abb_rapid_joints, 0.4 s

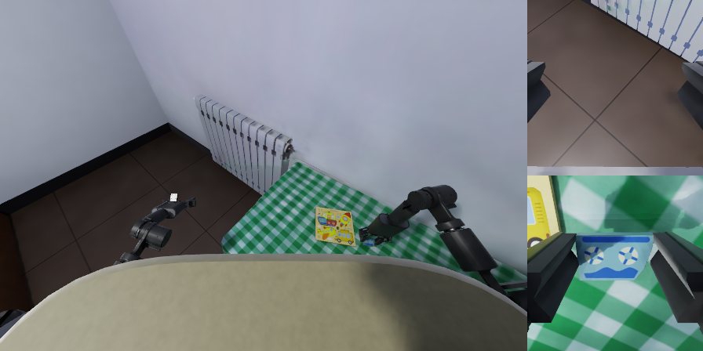R joints -83 54 83 -100 36 100 24, 405 -450 46, 2 -2 -100, -22 -98 1, 48. L joints -81 -90 105 -99 19 44 -21, 605 414 76, 75 2 -66, 0 -100 -3, 78. Torso joints 203. Base. Camera 116 4 842, 64 1 -77, 0 -100 -2
T_ROB_R: MoveAbsJ [-83.4,53.7,83.0,-100.3,36.3,100.0,24.5], vmax, fine, tool0;
T_ROB_R: g_MoveTo 47.9;
T_ROB_L: MoveAbsJ [-80.7,-89.8,104.7,-99.0,19.3,43.9,-20.9], vmax, fine, tool0;
T_ROB_L: g_MoveTo 77.6;
Set_torso [203.0];
Set_base [0.0,0.0,0.0];

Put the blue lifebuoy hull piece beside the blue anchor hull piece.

T_ROB_R: MoveAbsJ [-69.9,66.8,74.6,-86.3,25.9,99.8,23.5], vmax, fine, tool0;
T_ROB_R: g_MoveTo 41.4;
Set_base [-0.1,0.0,0.0];
